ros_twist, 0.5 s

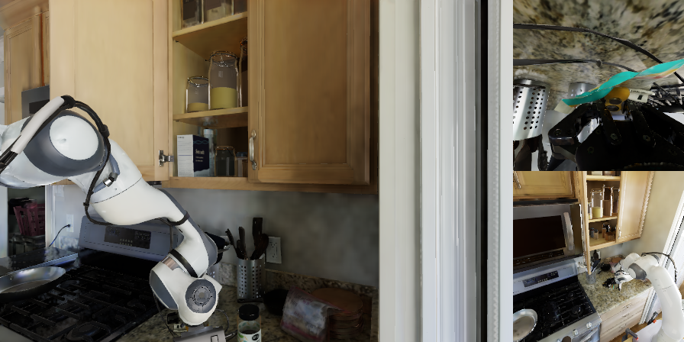R 688 87 68, 55 59 -59, -74 67 -2, 32. Camera 42 -482 546, 89 45 -1, 45 -89 0

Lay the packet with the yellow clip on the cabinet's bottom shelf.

twist: {linear: {x: -0.001, y: -0.001, z: 0.002}, angular: {x: 0.01, y: 0.00, z: 0.00}}
gripper: {position: 0.000}
